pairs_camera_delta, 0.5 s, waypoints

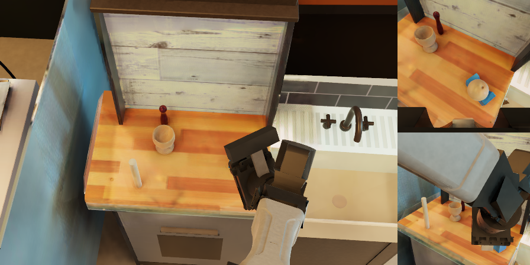R 98 109 1013, -32 -23 92, 89 -40 21, 25. Camera 1017, 0 -48 -88

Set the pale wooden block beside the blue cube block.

position x=+29 y=+0 z=+44 rotation rx=-1.4 ry=+4.7 rz=+9.7 grip=-10
